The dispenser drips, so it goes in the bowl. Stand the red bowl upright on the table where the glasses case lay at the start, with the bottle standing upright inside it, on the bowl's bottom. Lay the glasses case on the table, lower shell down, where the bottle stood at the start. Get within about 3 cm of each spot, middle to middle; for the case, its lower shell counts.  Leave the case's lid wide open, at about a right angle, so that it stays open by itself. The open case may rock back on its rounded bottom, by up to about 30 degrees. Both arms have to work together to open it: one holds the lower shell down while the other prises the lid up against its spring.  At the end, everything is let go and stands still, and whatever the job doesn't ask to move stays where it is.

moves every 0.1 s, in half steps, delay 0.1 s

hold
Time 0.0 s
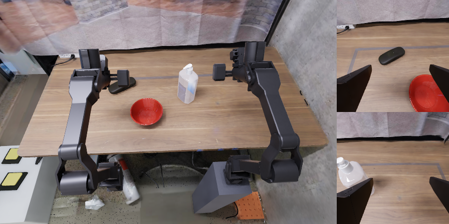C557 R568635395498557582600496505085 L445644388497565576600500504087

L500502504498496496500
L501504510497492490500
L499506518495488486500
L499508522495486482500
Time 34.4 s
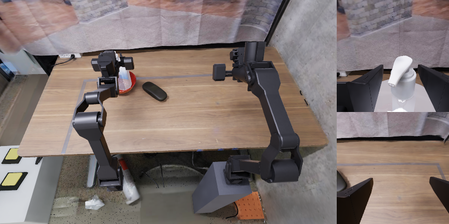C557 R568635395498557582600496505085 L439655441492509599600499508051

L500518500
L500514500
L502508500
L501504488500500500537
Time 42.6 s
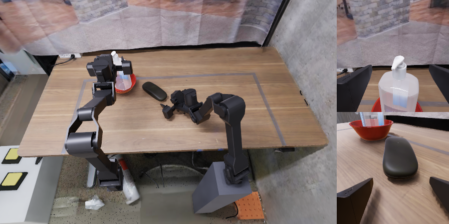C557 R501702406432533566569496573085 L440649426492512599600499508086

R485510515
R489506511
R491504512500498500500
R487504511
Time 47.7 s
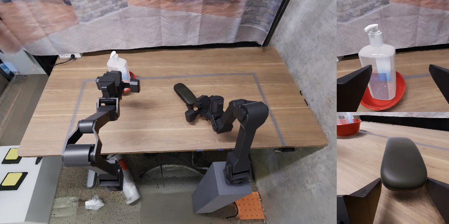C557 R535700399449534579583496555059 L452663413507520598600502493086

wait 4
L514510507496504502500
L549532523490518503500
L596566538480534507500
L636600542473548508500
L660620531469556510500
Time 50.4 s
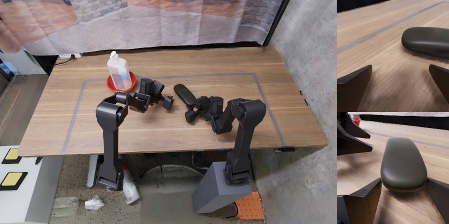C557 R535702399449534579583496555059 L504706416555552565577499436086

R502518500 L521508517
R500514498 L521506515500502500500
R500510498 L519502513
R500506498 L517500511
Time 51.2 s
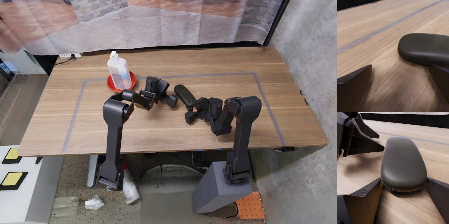C557 R535705400450533580584496554059 L510708421556553564576499434086

R498504496 L510494505
R496506494 L508490504
R496504496 L506486504
R496502496 L506484504
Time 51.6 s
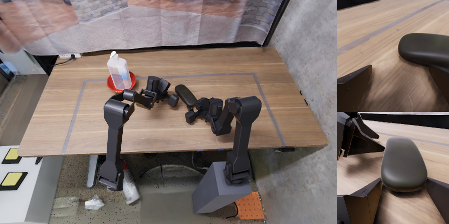C557 R536705400451532581585495553058 L511708421556554564576499435086

L508480504
R498504496 L508476504
R498502498 L510472507
R496502498 L512472507
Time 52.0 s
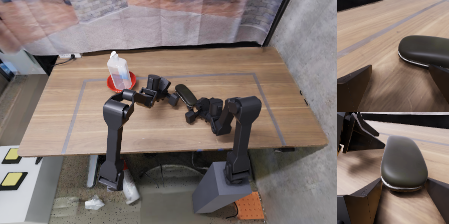C557 R536705400451532581585495553058 L511706422555554564576499435086

R496502496 L514470507
R496504496 L516468507
R496502498 L516470509
R496502496 L514474509
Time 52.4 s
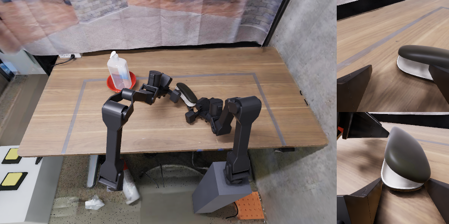C557 R536705400451533581585496553058 L514700423556552564576499435086

R496502496 L518476509
R496504496 L518480509
R496502496 L520482509
R496502496 L517484511
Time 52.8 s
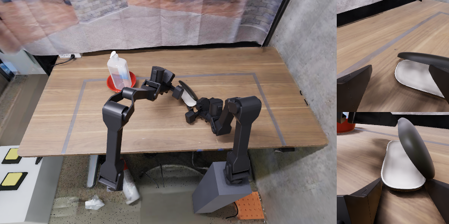C557 R536705400451532581585495553058 L517695425556552564576500435086

R496502496 L519488511
R498504498 L521490513
L521490513
L519492513
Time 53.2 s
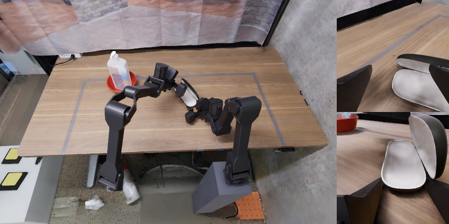C557 R535705400450532580584496554058 L521693428556552564575500434086

L512496507
L500492500
L492486496
L492488496
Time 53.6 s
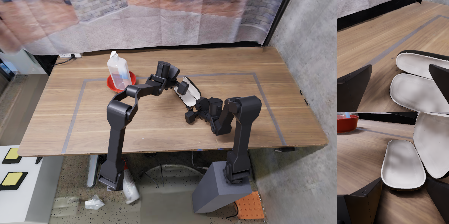C557 R535705400450532580584496554058 L522692429556553564576500435086

L492488496
L492490496
L492490494
L492490496
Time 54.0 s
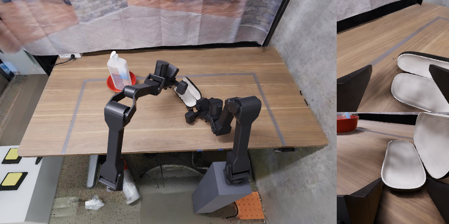C557 R535705400450532580584496554058 L521689428556553564576499435086

L494490496
L492492496
L494492494
L492492498
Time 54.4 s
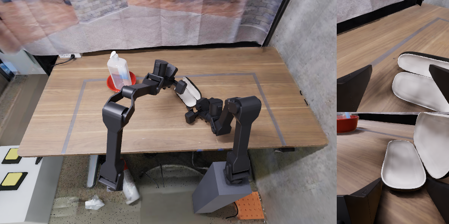C557 R535705400450532580584496554058 L519688427556553564576499435086

L494492496
L496494496
L496492496
L496492498
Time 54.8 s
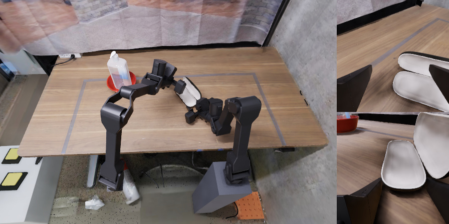C557 R535705400450532580584496554058 L518686426556553564576499435086

L496492498
L496490496
L494492496
L494490498
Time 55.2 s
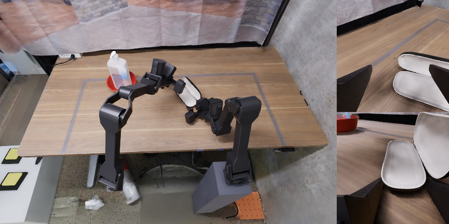C557 R535705400450532580584496554058 L518685426556553564576499435086

L498494498
L500498498
hold
hold
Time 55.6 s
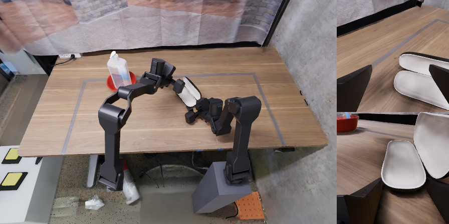C557 R535705400450532580584496554058 L517684425556553564576499435086

hold
R500502500498500500529 L490490499500498500500
R500502498498500500529 L480484499500496500500
R500500498500500500523 L478480497500494500500
R500502498 L478482499500494500500
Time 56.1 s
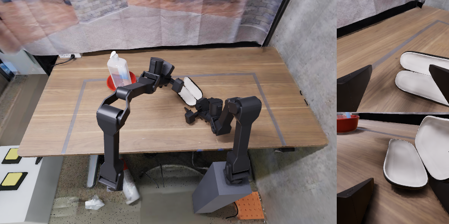C557 R535705400449533580584496555084 L515682425555552565577499436086

R509502490500502500500 L478484497498494500500
R515502483498504500500 L476484497498494500500
R519502477 L476482497500492500500
R521500477500506500500 L476482497500492500500
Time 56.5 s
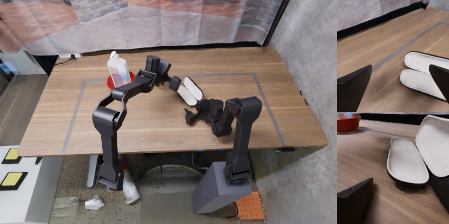C557 R536705397449533580584496555085 L510679425552553567579499439086

R521498477500506500500 L476482497500494500500
R519496477 L476482497500494500500
R521496479500506500500 L476484495500494500500
R519492481500506500500 L478486495500494500500
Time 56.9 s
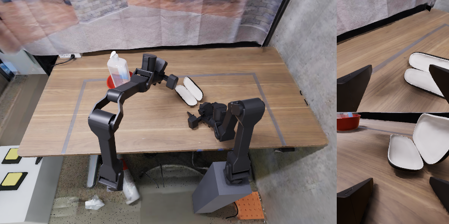C557 R539705392451534580585496553085 L505675424549553569582499443086

R513494489 L486490495
R510490495 L488490495500496500500
R510486495 L486490497500496500500
R510486495 L484488497500494500500
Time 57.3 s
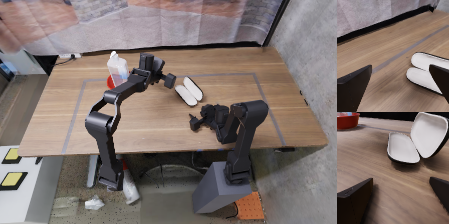C557 R541705389452535581586497552085 L502673423547553571584499445086

R508480498 L480488495
R508476498 L478486493500494500500
R506472500 L476484493500494500500
R504470502 L476486493498492500500
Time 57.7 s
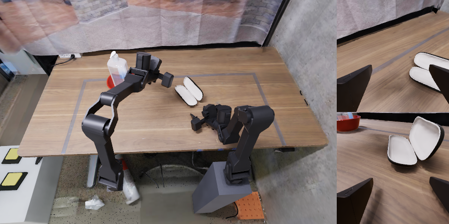C557 R543701387453535581586497552085 L498670422544553573586500448086

R506476504 L486492495
R504482504 L496496498
R504484504
R504484504
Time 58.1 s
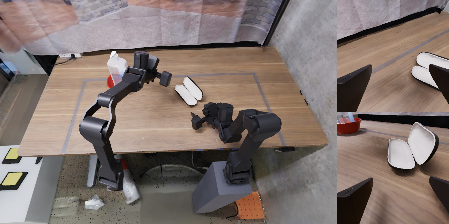C557 R543698387452535581586497552085 L496669421541554574587499451086

R504484506
R502488506
R504490506
R504492504
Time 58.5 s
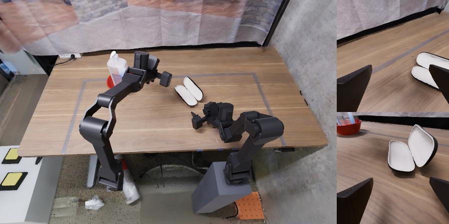C557 R543697387452535581586497552085 L496669421541554574587499451086

R504492504
R504494504
R502492506
R502496504
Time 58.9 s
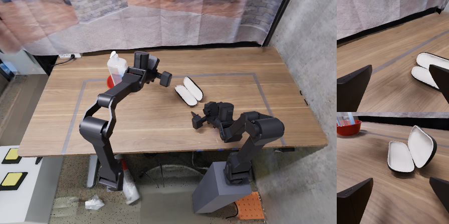C557 R543696387453535581586497551085 L496669421541554574587499451086

hold
hold
hold
hold
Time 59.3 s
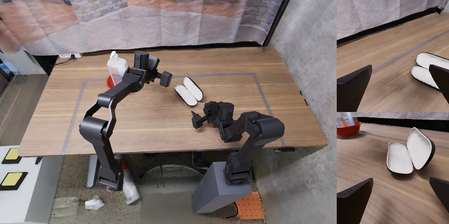C557 R543696388453534581586497551085 L496669421541554574587499451086

hold
hold
hold
hold
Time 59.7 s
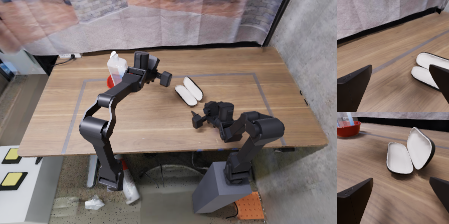C557 R543696388453534581586497551085 L496669421541554574587499451086

hold
hold
hold
hold
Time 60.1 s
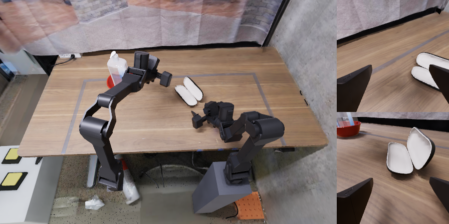C557 R543696388453534581586497551085 L496669421541554574587499451086

hold
hold
hold
hold
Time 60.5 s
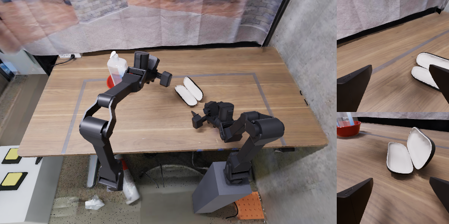C557 R543696388453534581586497551085 L496669421541554574587499451086

done
